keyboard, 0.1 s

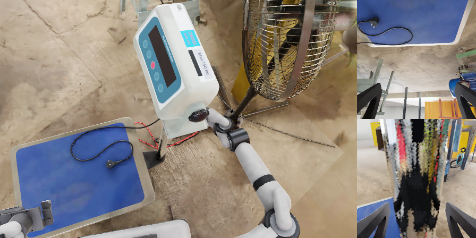R 24 840 401, -99 -1 14, 14 1 99, 66. L -363 932 107, -8 83 56, -98 5 -20, 89. Camera 1440, 7 91 40, 100 -8 0

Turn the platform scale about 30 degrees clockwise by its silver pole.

R> a2 f1 q1 z2
